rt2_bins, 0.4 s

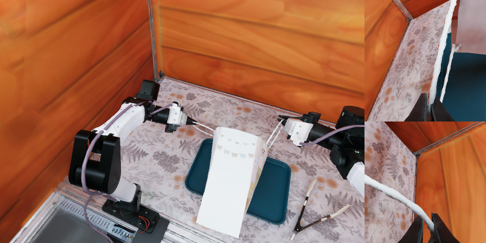R 365 -73 312, 42 88 -24, 51 -1 86, 9. L 299 196 236, 36 -88 -30, -83 -16 -53, 5. Camera -215 24 849, 61 26 -75, 40 -92 1

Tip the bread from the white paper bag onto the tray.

0 132 133 87 128 163 129 255 123 133 97 127 163 129 255
